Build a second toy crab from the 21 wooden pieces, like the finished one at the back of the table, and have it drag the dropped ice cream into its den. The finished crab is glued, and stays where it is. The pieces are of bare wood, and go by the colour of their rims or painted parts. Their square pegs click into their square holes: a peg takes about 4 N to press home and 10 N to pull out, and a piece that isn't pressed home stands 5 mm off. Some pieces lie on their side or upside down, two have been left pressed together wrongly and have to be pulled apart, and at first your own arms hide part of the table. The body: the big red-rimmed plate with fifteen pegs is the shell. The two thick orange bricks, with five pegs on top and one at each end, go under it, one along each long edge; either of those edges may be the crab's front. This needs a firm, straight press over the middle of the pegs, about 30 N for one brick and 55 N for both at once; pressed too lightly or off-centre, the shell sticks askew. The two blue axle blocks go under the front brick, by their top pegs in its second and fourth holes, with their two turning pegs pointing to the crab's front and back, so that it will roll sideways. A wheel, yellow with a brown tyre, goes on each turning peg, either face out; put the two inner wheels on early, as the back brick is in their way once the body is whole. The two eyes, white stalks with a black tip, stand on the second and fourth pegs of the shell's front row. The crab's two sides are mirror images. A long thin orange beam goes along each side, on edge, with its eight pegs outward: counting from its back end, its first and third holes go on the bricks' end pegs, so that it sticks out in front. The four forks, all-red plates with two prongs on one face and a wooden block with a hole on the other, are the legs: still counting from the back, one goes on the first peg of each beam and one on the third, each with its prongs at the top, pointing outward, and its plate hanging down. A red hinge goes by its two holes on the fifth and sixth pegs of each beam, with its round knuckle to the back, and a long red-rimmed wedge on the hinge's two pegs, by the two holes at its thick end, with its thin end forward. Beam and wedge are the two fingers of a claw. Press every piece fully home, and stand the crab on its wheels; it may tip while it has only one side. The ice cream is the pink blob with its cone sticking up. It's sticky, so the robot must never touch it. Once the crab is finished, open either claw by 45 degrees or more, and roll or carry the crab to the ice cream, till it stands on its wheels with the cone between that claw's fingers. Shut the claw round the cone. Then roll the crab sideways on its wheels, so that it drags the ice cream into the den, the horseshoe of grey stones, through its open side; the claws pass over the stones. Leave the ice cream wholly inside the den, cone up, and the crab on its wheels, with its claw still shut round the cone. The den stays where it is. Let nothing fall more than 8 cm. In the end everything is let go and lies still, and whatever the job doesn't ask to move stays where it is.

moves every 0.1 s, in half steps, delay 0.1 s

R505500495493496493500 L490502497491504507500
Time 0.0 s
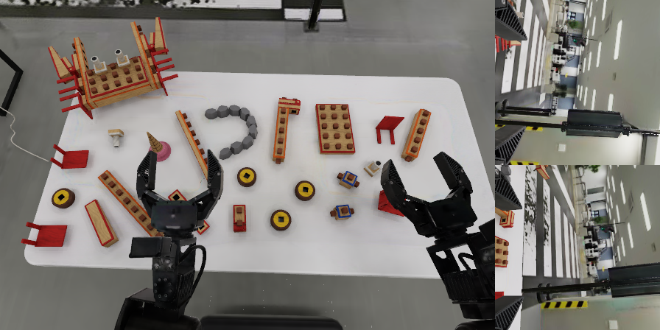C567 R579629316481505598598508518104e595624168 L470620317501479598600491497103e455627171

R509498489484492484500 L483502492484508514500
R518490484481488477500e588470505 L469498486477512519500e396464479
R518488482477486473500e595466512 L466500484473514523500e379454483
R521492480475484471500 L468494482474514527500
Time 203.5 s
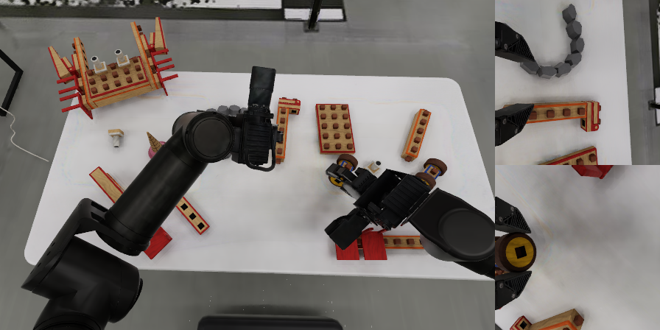C567 R558677317487585550428457554051e629595235 L508665344507586550599500487057e448607255

R506504503505486478490
R504504502505484478490
R504504502504486480490
R506506503505486478490
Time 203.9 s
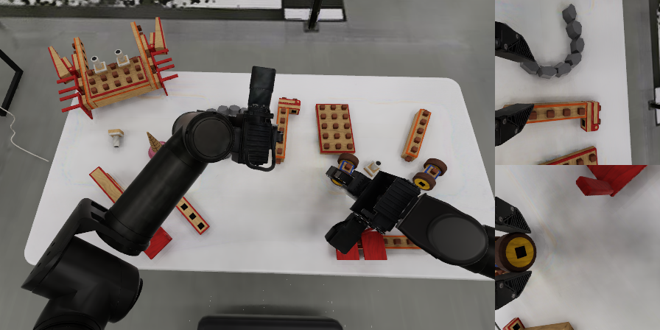C567 R560678318495585552418466546051e627595237 L508665344507586550599500487057e448607255

R502506502504486482490
R498502500503492490490
hold
R494496499
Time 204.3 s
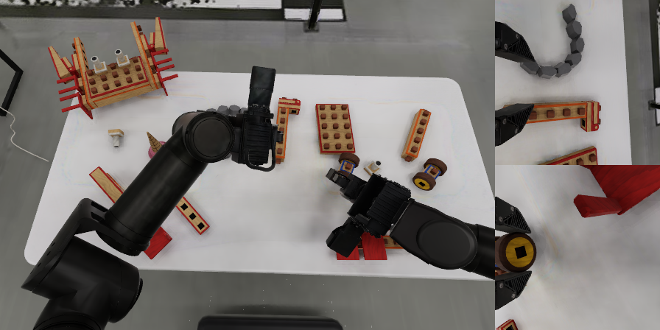C567 R562680318500584555412474540051e626595239 L508665344507586550599500487057e448607255

R494496499
R494496499
R494496499
R496498500
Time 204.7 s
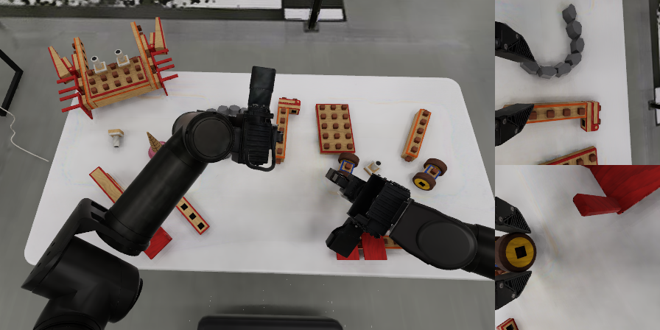C567 R561680318500584555412474540051e626595239 L508665344507586550599500487057e448607255

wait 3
R500506498
R500512498
R500516498
R500514498
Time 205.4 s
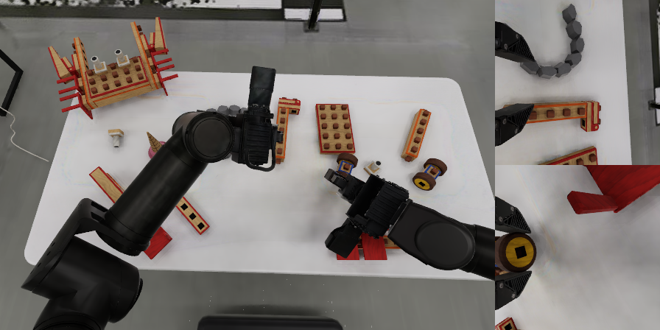C567 R561680318500584555412474540051e626595239 L508665344507586550599500487057e448607255

R500514498
R502510500
R502504500
hold
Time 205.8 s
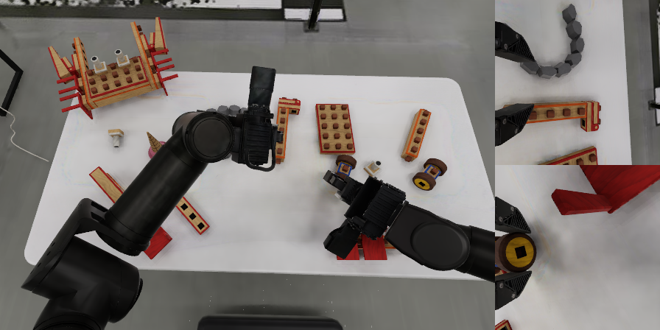C567 R560682318500584555412474540051e625596239 L508665344507586550599500487057e448607255

hold
hold
R502500500500500500516 L526514501
R502500500500500500516 L552526503
R500500500500500500514 L551522496
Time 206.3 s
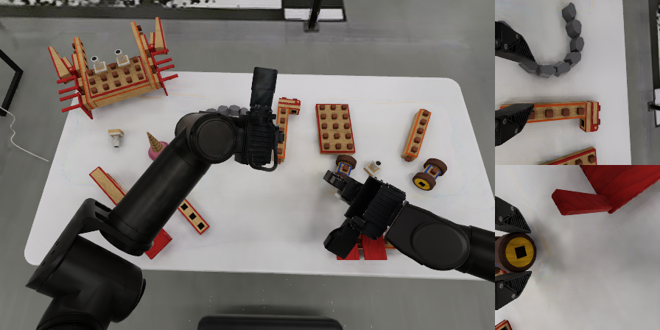C567 R561682318500584555412474540056e625596239 L510667344506586550599500487057e450608255

R502502500500500500506 L544518502
R502502500 L546522506e528486518
R502500500 L551520498e526482519
R501488490 L520508502
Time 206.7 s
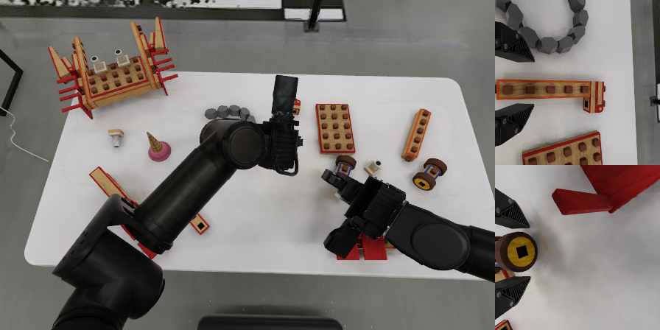C567 R561682318500584555412474540065e625596239 L520672344507586550599499487057e457607257

R500478484 L508500503
R498474486 L504498502
R499482494 L504498502
R500486496 L504498500
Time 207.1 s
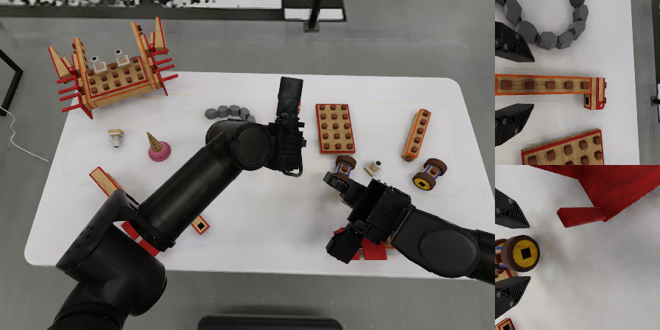C567 R561679315500584554412474540065e627595237 L522673344507587550599500487057e458606258

R500486496 L502496502e495488509
R499484496 L502496502e493486511
R499484496 L496498503
R501484494
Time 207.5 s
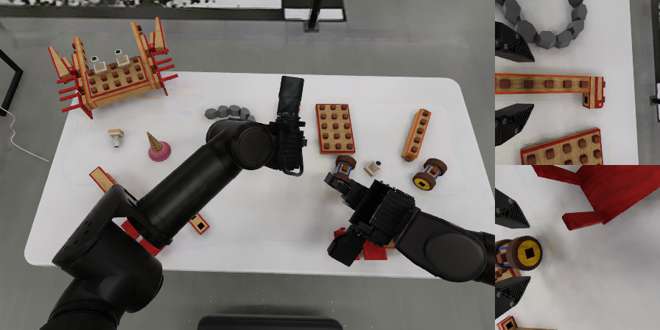C567 R561677314500584554412474540065e628594237 L522672344507586550599500487057e457605259

R501484494
R500488498
R498494502
R500496504 Le495490507
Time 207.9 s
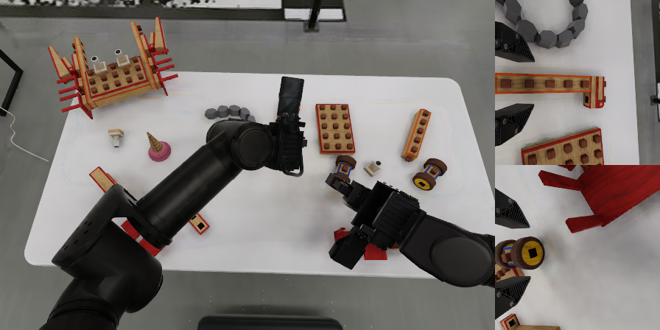C567 R561675313500584554412474540065e629593236 L522673344507586550599500487057e457605259

R500496502 Le497490508
hold
hold
hold
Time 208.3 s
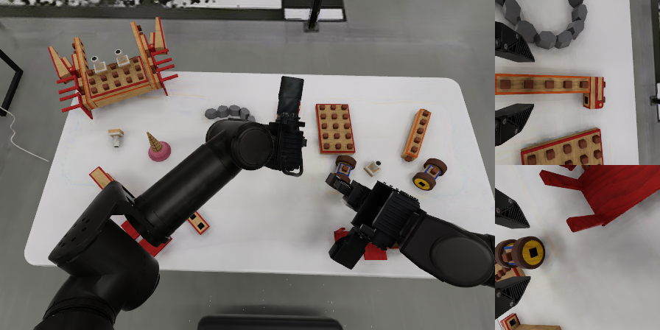C567 R561675313500584554412474540065e629593236 L522673344507586550599500487057e456604259

hold
L505518511
L506532519
L502530514
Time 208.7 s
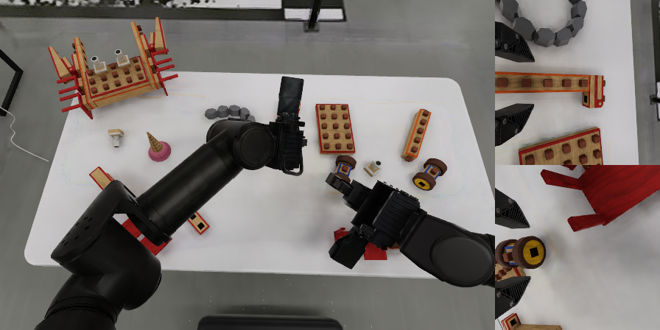C567 R561675313500584555412474540065e629593236 L523675345507586550599499486057e457603260

L499526512
L500522514e514484514
L500520512e514482514
L496514514
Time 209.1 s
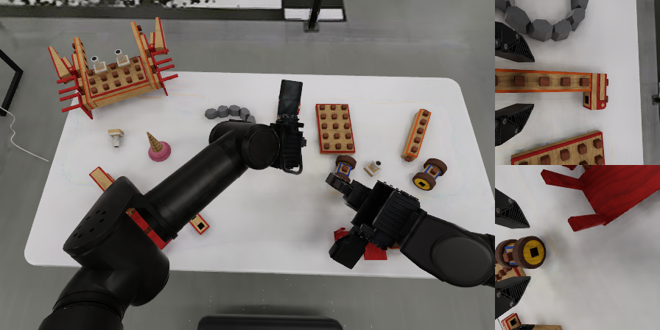C567 R561675313500584555412474540065e629593236 L523680348507586550599499487057e461602261

L499514510
L499514508
L499512508
L499512508
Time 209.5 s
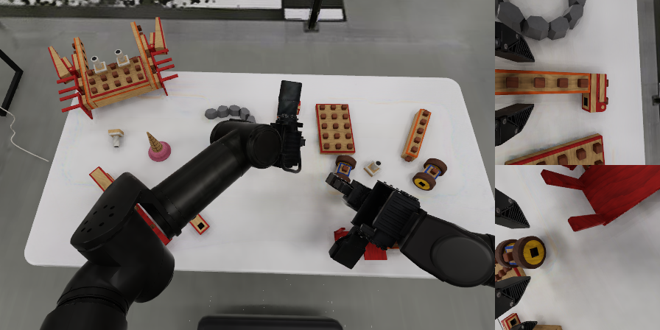C567 R561674313500584555412474540065e629593236 L523683350507586550599500486057e463601262

L499508506
L500504504498500502460
L500500502500500502460e503490506
L502498502500500500460
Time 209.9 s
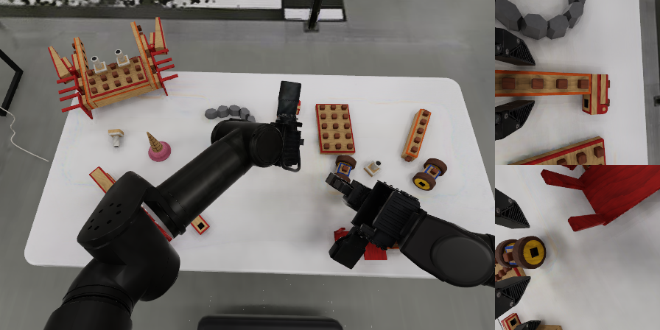C567 R561674313500584555412474540065e629593236 L523684350507587549599500487040e465600263

L496502501500500502470
L496500501500500500470
L498500502500500500470
hold
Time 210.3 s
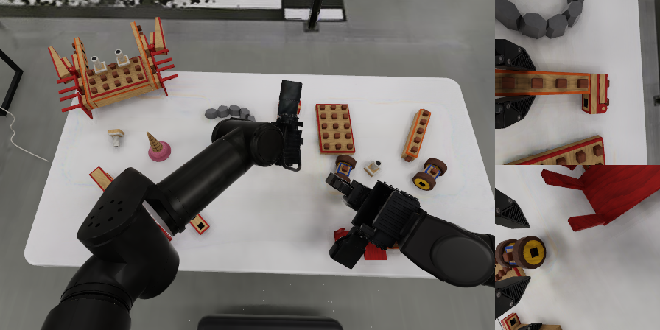C567 R561674313500584555412474540065e629593236 L523684351507587549599500486031e465599263

hold
hold
hold
R496488498491502509500 L500482488502506498490
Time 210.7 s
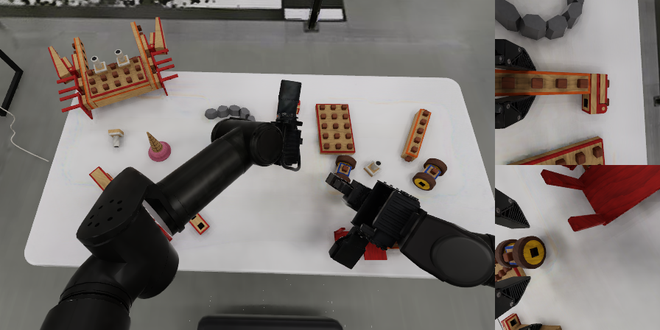C567 R561674313500584555412474540065e630593236 L523684351507587549599500487031e463599263

R493476495482506518500 L499464478502510496490
R492466499479508524505 L491470457505522493490
R488470497477508525505 L494480437507532489490
R494482499486504516500 L490496450503522494490
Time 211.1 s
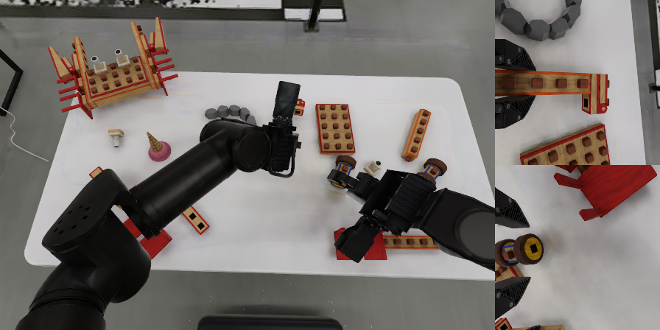C567 R559671311490590542418469547067e632590236 L522679345516585551597497475031e453600261

R496484501486504516505 L498494449503524492490e436494484
R491484491475508523500 L500484439507532489490
R498482502484506514500 L485492458507522495490
R496482501486506514500 L494492451505522493490
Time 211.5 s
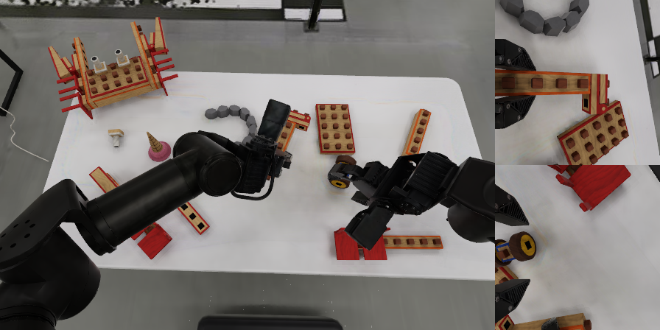C567 R557667310479593531424465555072e633587236 L521677335530582549590493458031e437599256

R489484491477506523500 L496488437507532489490
R498486502486506516500 L488496454505522495490
R500484502484506516500 L494494451505520493490
R487482490475506523500 L496486439511528489490
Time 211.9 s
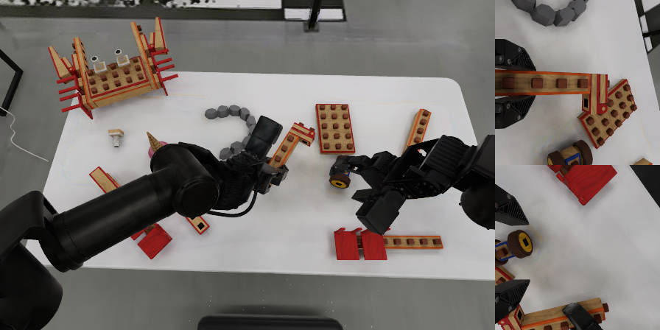C567 R556664308469593520431463562073e633586237 L520675325543578546581490443031e426598251

R496484501484506514500 L486498452507520495490
R494486499484506514500 L495496445509520491490
R487482490475506523500 L494484439518526488490
R494486499482506514500 L486500448509518493490e459482471
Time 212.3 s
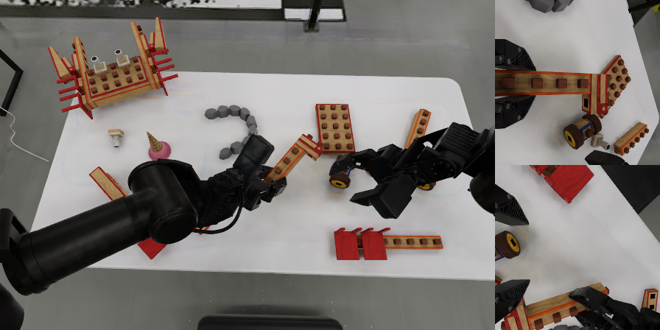C567 R554661306457590507438465570073e633585238 L518672315556570545569490429031e417596245

R494486499482506514500 L495496447511518491490e465482471
R485480490473506521500 L493484441520526488490
R496488500482506514500 L490498450509516493490
R492488497482504514509 L493498447509518491490
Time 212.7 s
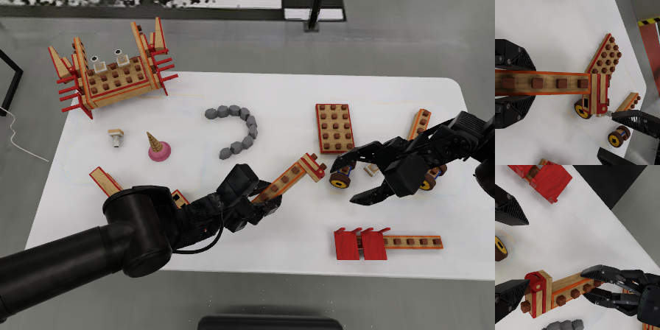C567 R553657306447585496445469578073e631586240 L516671304566562542557494418031e409592237

R487482490471504519509 L494484439518526486490
R494488497480504512507 L486502450509516493490
R492488499480504514505 L493502461507512495490
R487478492471506519500 L497488463511516491490
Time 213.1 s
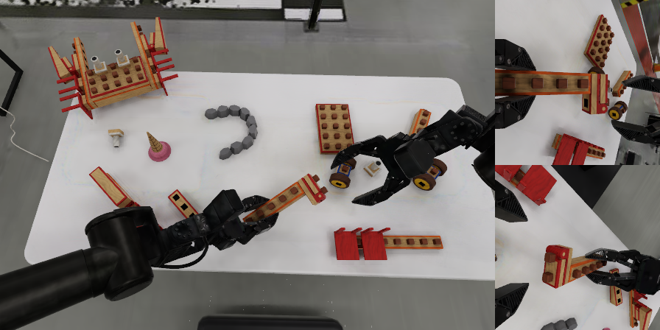C567 R551654304439578485450477583081e628588242 L515670295576554538546498411031e404591231

R487478492467508520500 L491500473507508495490
R487478492467506522500e470528510 L493506491
R483482490467506522500e468530510 L498500498
R477484489467508522500
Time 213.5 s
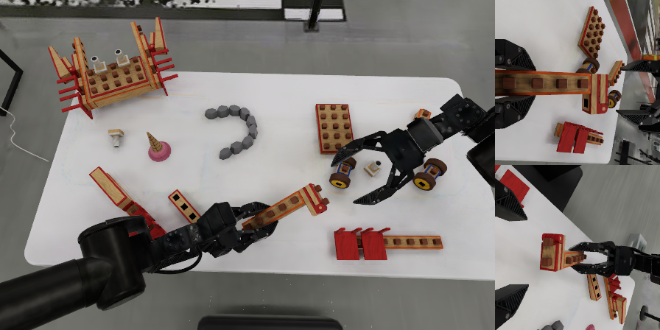C567 R549649302428563471455490589083e624592244 L514669291579550536541501409031e403590229

R479496489478504513500
R481508492491502507500
R481508492
R483508492496500501500
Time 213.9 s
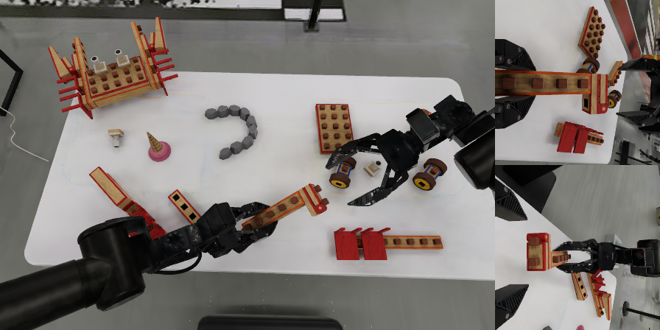C567 R545648300422553466458497591083e620595245 L514669291579550536541501409031e403590229

R485506492
R485508492496500503500
R485508492
R489506493
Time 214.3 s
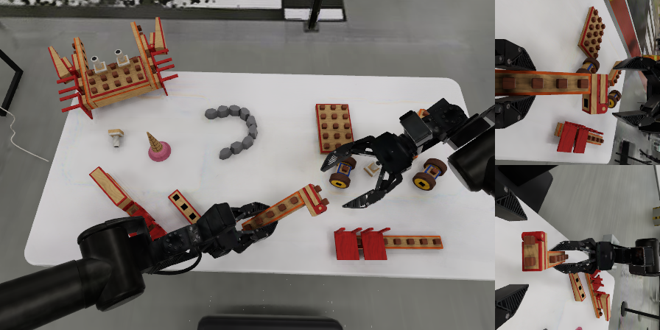C567 R542649299421551465459499591083e619596245 L514669291579550536541501409031e403590229

R495502495
R496502498
R498502498
R498502498
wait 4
R485508492
R475514487
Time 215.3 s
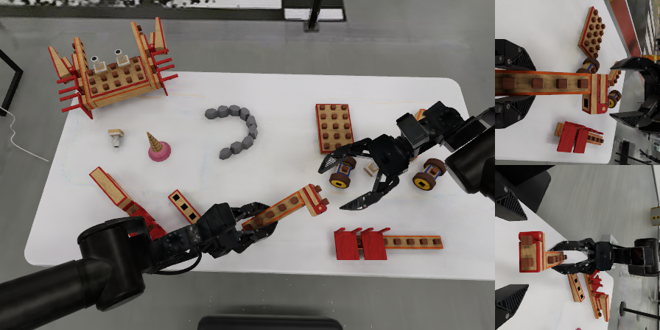C567 R541650298421550465459499591083e619597245 L514669291579550536541501409031e403590229

R482512486
R485512490
R485512494
R483512492
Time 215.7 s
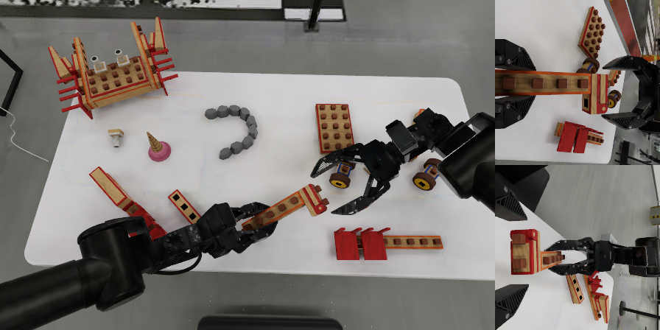C567 R537652296421550465459499591083e618598245 L514669291579550536541501409031e403590229

R487510492
R489508493
R493506495
R493506495
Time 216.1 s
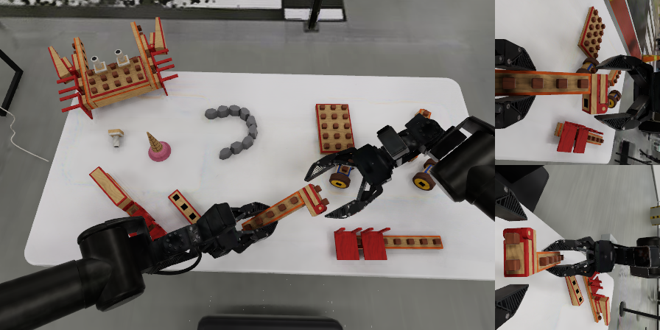C567 R534654295421550465459499591083e617599244 L514669291579550536541501409031e403590229

R491508495
R493508495
R496504498500500498460
R500502500500500498460
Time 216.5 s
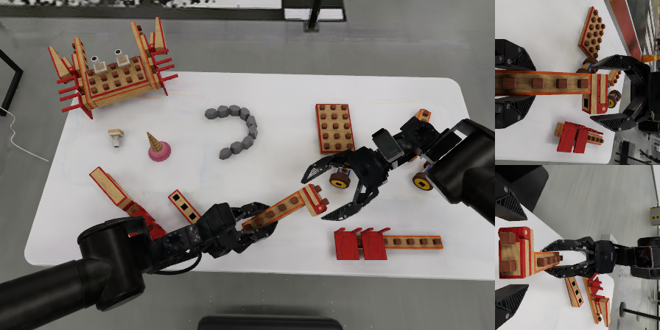C567 R533655294421550465459499591080e617599244 L514669291579550536541501409031e403590229

R502500500502500498460
R502500500502500498460
R502500500500500500460
R502502500500500500460
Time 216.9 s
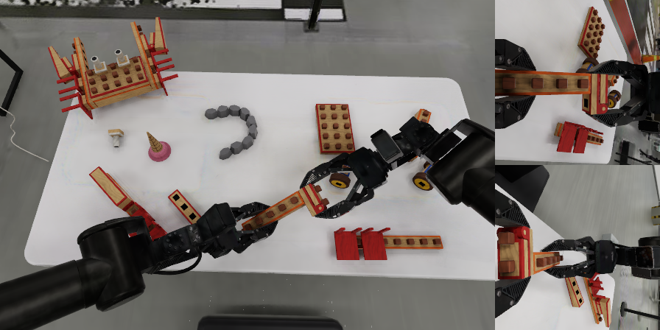C567 R532655294421551465459499591063e617599244 L514669291579550536541501409031e403590229

hold
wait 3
R503500504 L498504500
R507498507 L496506500498500502490
R509496507 L494508497
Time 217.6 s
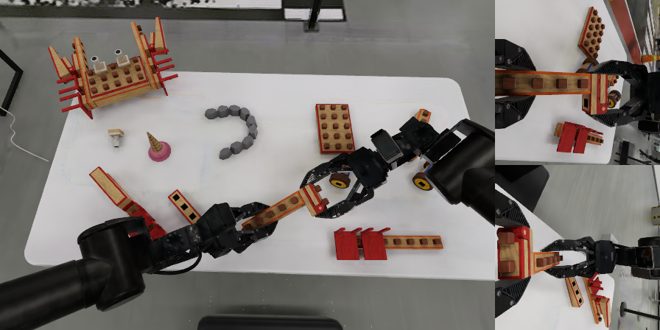C567 R532655294421550465459499591063e617599244 L514669291579550536541501409031e403590229

R509494509502502498490 L490510497
R511494509 L488514497
R515492510 L484518496497500506490
R521490511 L483518494
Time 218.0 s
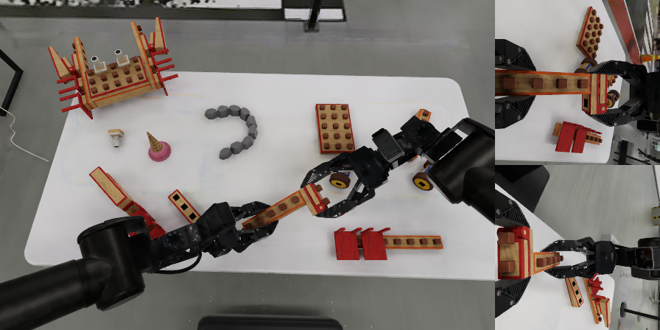C567 R533654294421551465458499591063e617599244 L515668291579549536541501409031e403590229

R525488513500500500490 L481518494498500504490
R522490515 L479520493
R518492516 L471530492497498506490
R516490514 L465534490497498508490
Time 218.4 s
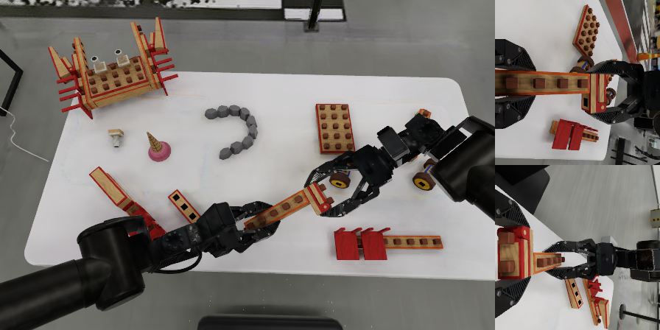C567 R535653294422550463457499590063e618598244 L515667291581547535540501408032e403590229

R518490516 L461538487495498507490
R522490517 L457544487495498507490
R524490519 L455548486495498509490
R524492519 L457550487495496511490
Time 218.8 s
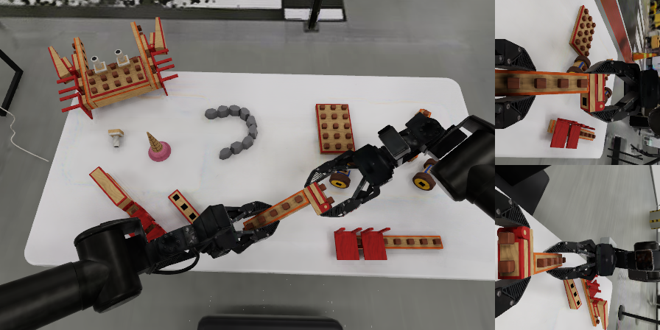C567 R535653294422550463457499590063e618598245 L515665290582544536539501408032e402590228

R522494519 L457550487492496513490
R522494519 L457552487492496513490
R522494519 L459552489492496513490
R522494519 L459554489492496513490
R522494519 L459554489492496513490
R522494519 L459554489492496513490
R522494519 L459554489492496513490
R522494519 L459554489492496513490
R522494519 L459554489492496513490
R522494519 L459554489492496513490
R522494519 L459554489492496513490
R522494519 L459554489492496513490
R500500500500500500490 L500500500500500500490
hold
R494504499 L506500503
R494504499 L506500503
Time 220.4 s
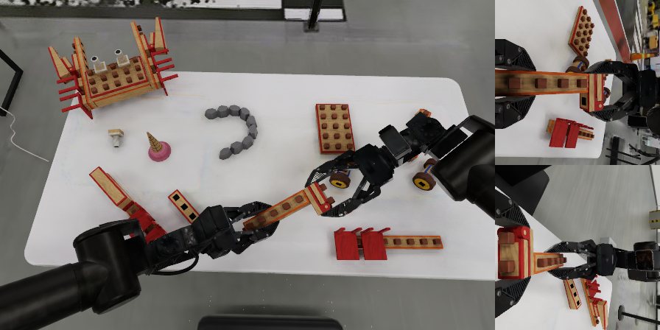C567 R535653294422550463457499590063e618598245 L515665290582544536540501408032e402590227

R494502499 L504498502
R494498499 L504496502
R494498497 L504496502
R520500482 L505500507496492503490
R546502468 L507506509489484507490
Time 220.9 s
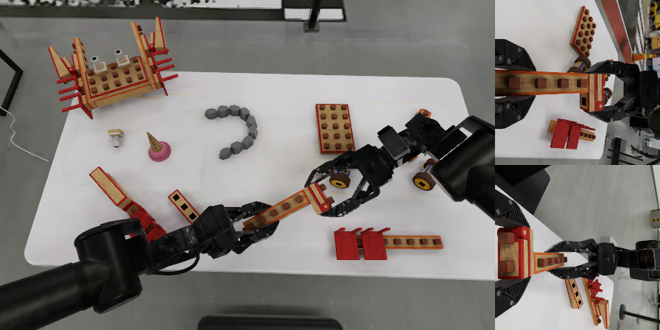C567 R535653294421550464457499590063e618598244 L515666290581545536540500409032e402590228

R551502464 L500508514489482507490
R557506461 L484512528491480511468
R568510456 L475518539490476515467
R579514449 L466524546492472517466
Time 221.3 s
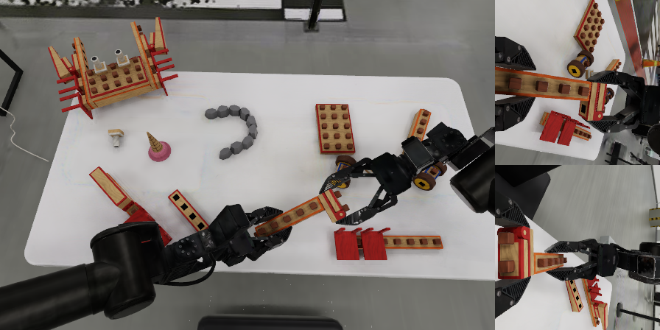C567 R543652290420549465458496591064e624597239 L522665287579550536546491412036e404591230

R568516456495496495490 L453526553498474518464
R500500500500500500490 L500500500500500500462
R500500500500500500490 L500500500500500500466
R478484499503494506490 L503510488496496501469
